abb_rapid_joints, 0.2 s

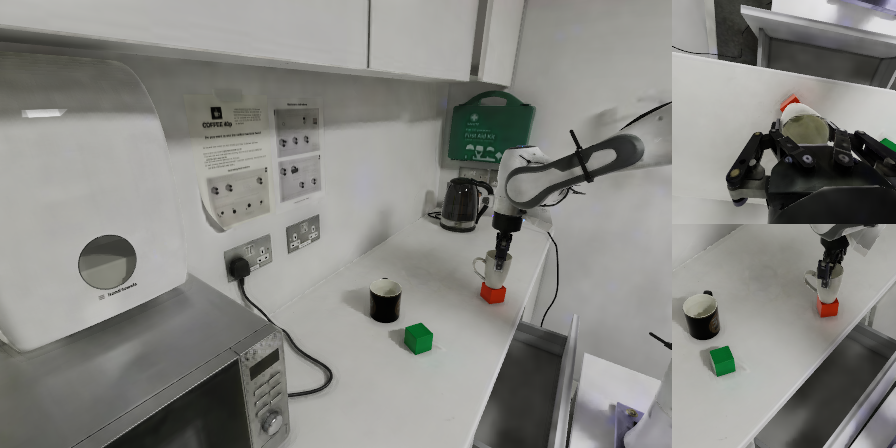R joints -11 -15 -13 -138 -3 124 -32, 413 -186 126, 0 0 -100, -19 98 0, 71. Camera 238 785 585, 60 -72 -35, -77 -63 -1
MoveAbsJ [-11.1,-15.1,-12.8,-138.4,-3.4,123.8,-32.1], vmax, fine, tool0;
g_MoveTo 71.2;

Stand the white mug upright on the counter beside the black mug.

MoveAbsJ [-11.0,-16.9,-12.5,-136.1,-3.5,119.7,-31.9], vmax, fine, tool0;
g_MoveTo 30.9;
